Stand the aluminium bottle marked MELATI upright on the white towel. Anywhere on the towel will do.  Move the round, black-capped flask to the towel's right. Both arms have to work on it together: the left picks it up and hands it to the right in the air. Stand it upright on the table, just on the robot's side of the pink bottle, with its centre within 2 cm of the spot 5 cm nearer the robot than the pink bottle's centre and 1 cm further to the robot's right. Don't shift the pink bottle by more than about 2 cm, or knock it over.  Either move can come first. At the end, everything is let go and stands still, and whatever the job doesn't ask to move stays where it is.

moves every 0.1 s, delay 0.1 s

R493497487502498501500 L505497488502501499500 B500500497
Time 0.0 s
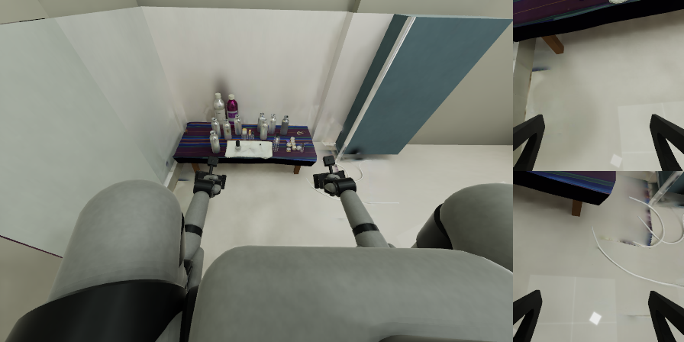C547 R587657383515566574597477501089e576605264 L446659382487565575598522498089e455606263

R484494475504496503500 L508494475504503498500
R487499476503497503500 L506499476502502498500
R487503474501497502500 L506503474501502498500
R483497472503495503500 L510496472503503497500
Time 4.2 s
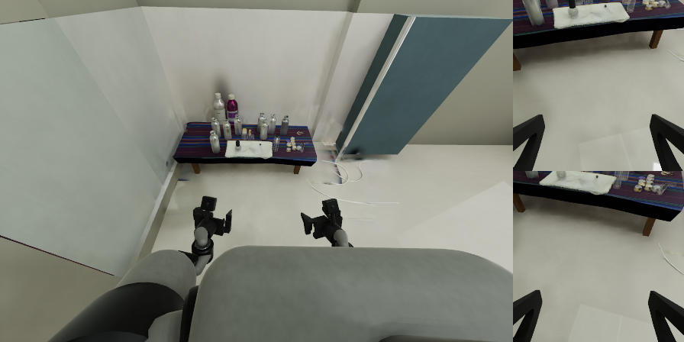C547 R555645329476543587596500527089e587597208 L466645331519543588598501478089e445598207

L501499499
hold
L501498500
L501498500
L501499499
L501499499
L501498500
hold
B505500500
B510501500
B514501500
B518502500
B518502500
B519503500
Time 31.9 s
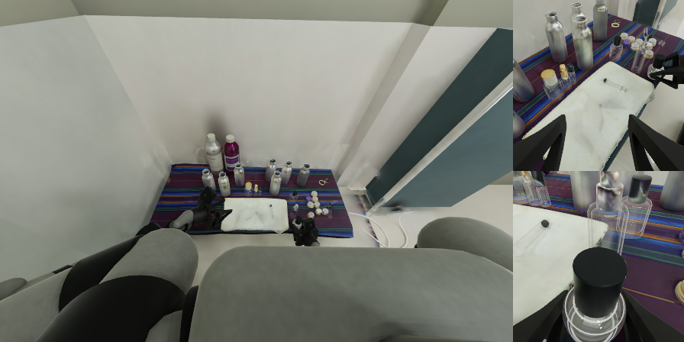C547 R549686342468531590594501533044e571611239 L475640334573540556561500421052e411569241

R501503501 L498499501
R501503499
R501503498
R501503498
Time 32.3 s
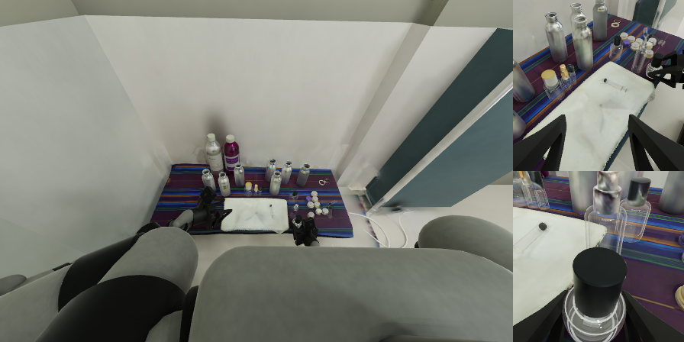C547 R549686342469530590594500533044e571611240 L475639334572540556561501421052e411568242

R501503498
R501503498
R501503498
R501503498
R501503498
R501503498
R501502498
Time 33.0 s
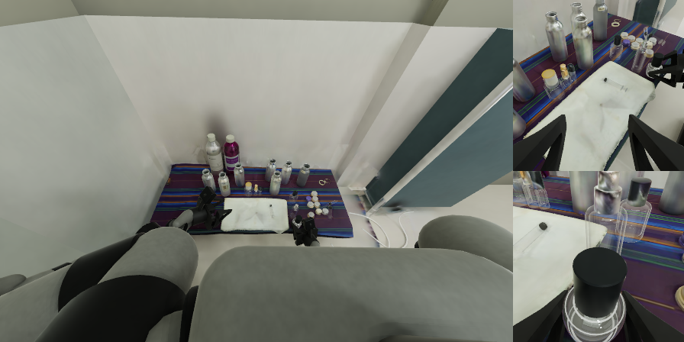C547 R549686342468530590594500533044e571611240 L475640334572540556561501421052e411568242

R501502498
R501502499
hold
R501502499
R501502498
R501502498
R501502499
R501502499
R501502498
R501502498
R501502498
R501502498
R501502498
hold
R500501499499500500523
R500501500499500500523
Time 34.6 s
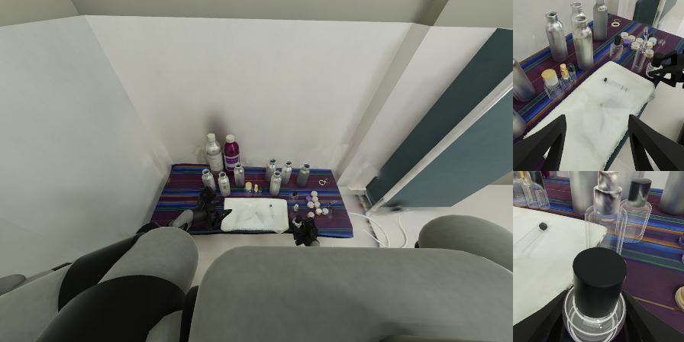C547 R549687343468530590594500533046e571611240 L475640334572540556561501421052e411568242

R500499501500500500517
R500498501
R499497501
R500498501
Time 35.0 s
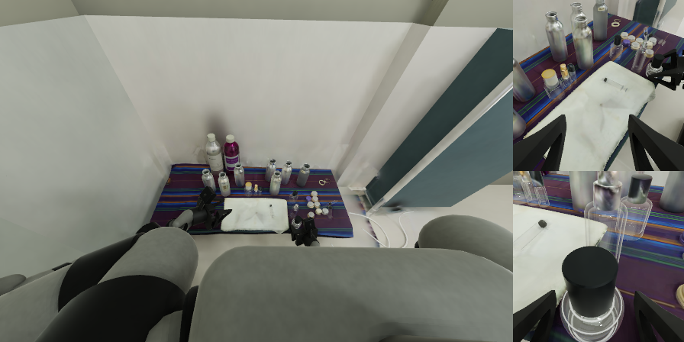C547 R549687342468531590594500533065e571611239 L475640334572540556561501421052e411568242

R499498501
R499497502
R499498502
R499497502
R499498501
R499498501
R499497501
R500498501
R499497502
R499497502
R499497502
R499497502
R499497502
R499497501
R499498501
hold
R502485493
R505471485
R507460481500502501500
R506459479497503501500
R502454488496504500500
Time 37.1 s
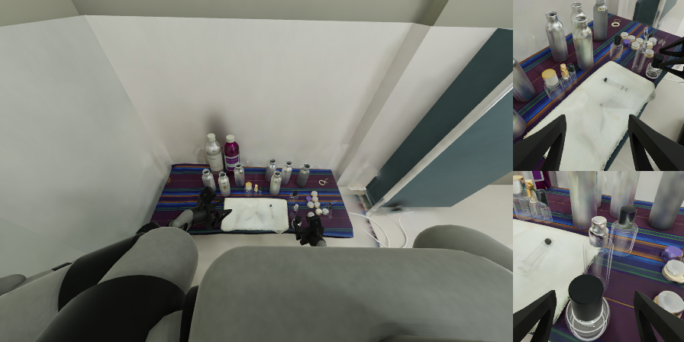C547 R552671338469531590595500532065e580607228 L475640334572540556561501421052e411568242

R502451498496504499500
R505454513496505499500
R508459524496505500500
R509475531498504500496
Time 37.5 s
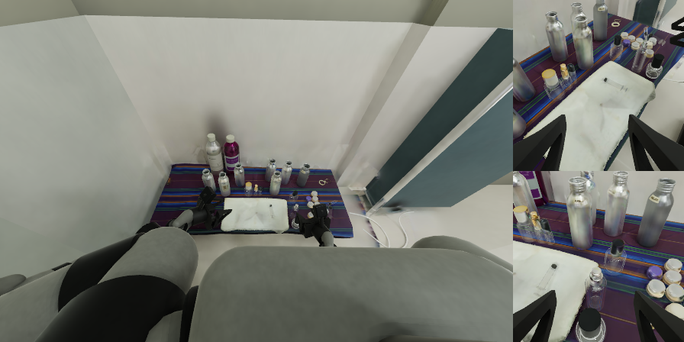C547 R552656340474537589596501528065e586603222 L475640334572540556561501421052e411568242

R512484537501503500500
R511492536500504501500e489511522
R510496535499503501500e486511523
R508497536
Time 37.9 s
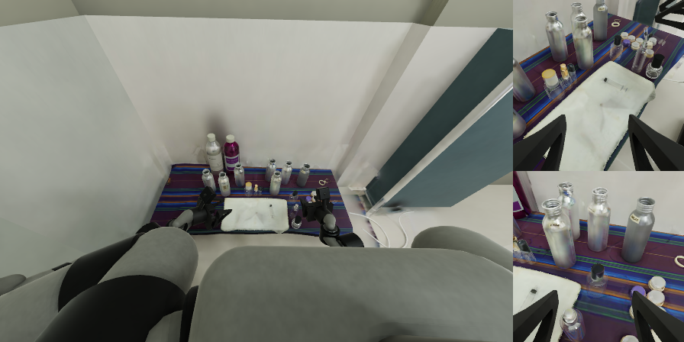C547 R557650354478538590597501523061e585605231 L475640334572540556561501421052e411568242

R511498537501502500500
R511498537
R509498537
R508498537501501500500
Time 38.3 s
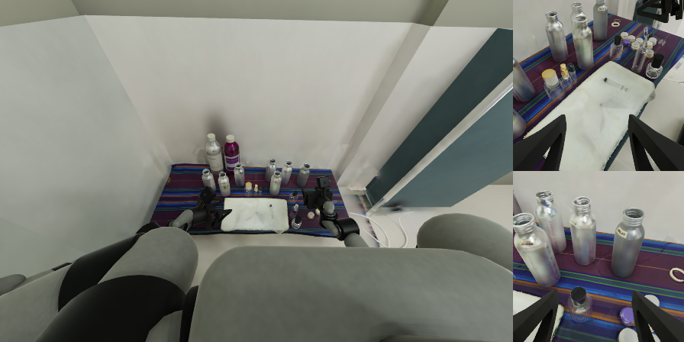C547 R562652368480538590598501521061e582607243 L475640334572540556561501421052e411568242

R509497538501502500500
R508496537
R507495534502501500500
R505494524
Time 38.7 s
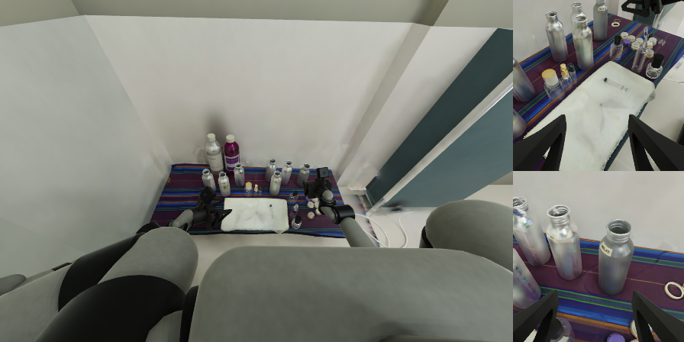C547 R566653380482539590598501519061e580607253 L475640334572540556561501421052e411568242

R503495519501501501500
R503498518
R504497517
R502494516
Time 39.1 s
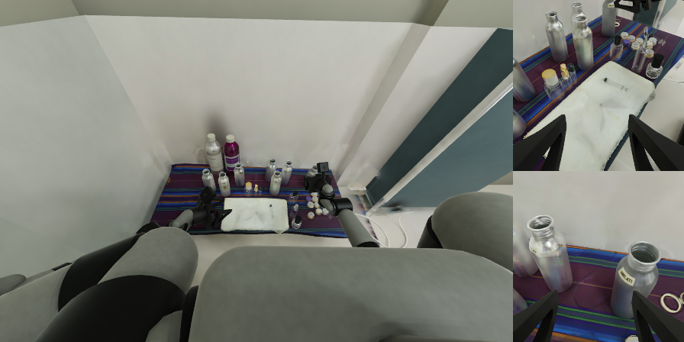C547 R568653388483539591598501518061e578606261 L475640334572540556561501421052e411568242

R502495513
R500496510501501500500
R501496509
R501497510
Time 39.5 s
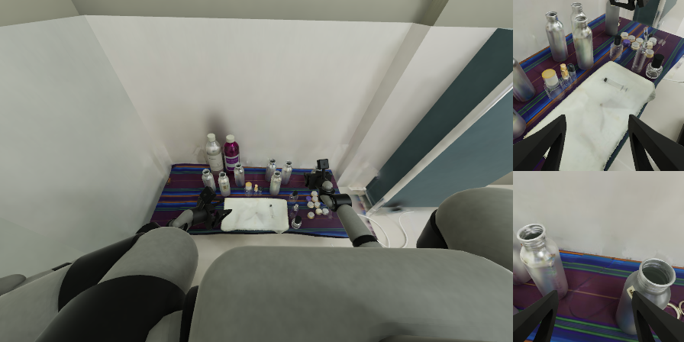C547 R569653391484539591599501517061e577605265 L475640334572540556561501421052e411568242

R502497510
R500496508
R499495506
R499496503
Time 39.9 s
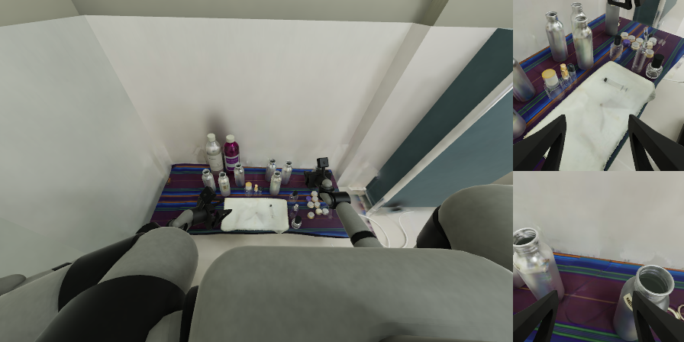C547 R570653393484539591599501517061e577604268 L475640334572540556561501421052e411568242

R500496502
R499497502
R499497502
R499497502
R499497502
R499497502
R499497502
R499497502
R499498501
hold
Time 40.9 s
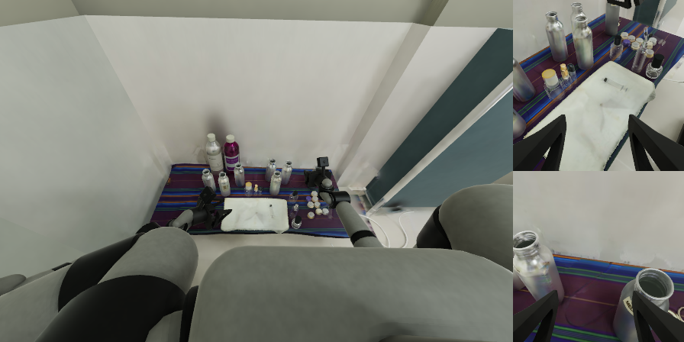C547 R569652394484538591599501517061e577604268 L475640334572540556561501421052e411568242

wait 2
R514498496501502500500
R528498491501504500500
R523500491500503500500
R517509499499502500500
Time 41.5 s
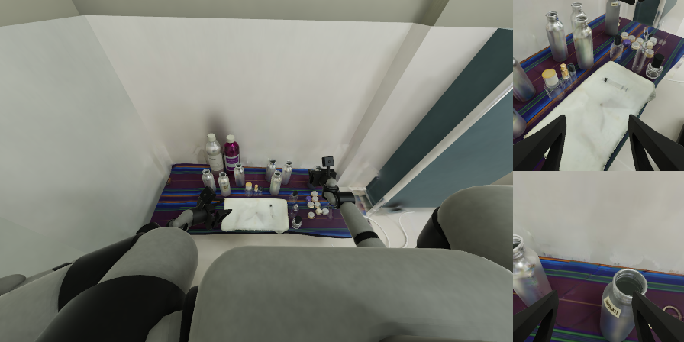C547 R578651393489537592599499512061e578604267 L475640334572540556561501421052e411568242

R516510508499503501500
R517509510499503501500
R509501515501502501492
R500501516501500500492
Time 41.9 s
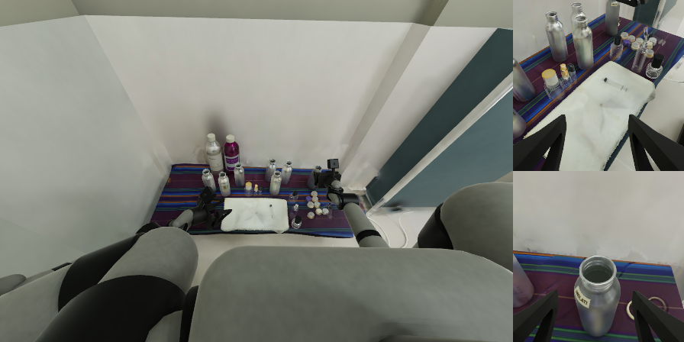C547 R584655396491538592600500509057e578602271 L475640334572540556561501421052e411568242

R496502513
R498501510
R500501509
R499501506
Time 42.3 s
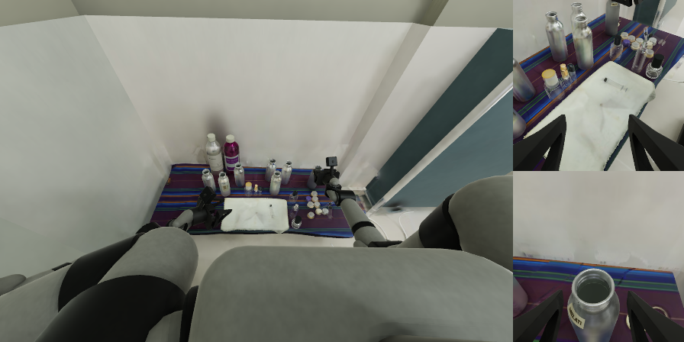C547 R583657400491538592600500510053e576600277 L475640334572540556561501421052e411568242

R498500506
R499501507
R499502508
R498500506
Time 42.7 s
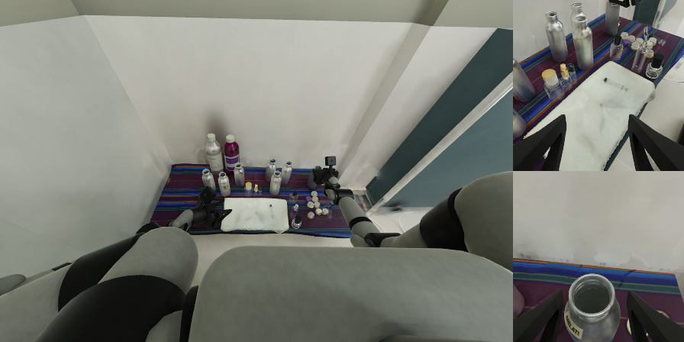C547 R583658402491538592600500510053e574598281 L475640334572540556561501421052e411568242

R498498504501500501465
R500499501500500500465
R501500500500500500479
R501501499500500500488
